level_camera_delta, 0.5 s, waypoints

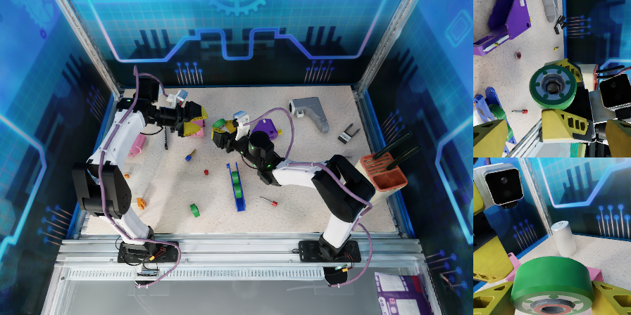R -66 721 528, -72 1 70, 67 30 68, 49. L -126 687 523, 90 42 13, 43 -90 -5, 71. Camera 951, -1 87 49, 100 2 0

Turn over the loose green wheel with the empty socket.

R500498499501500501487 L537517510500499502501
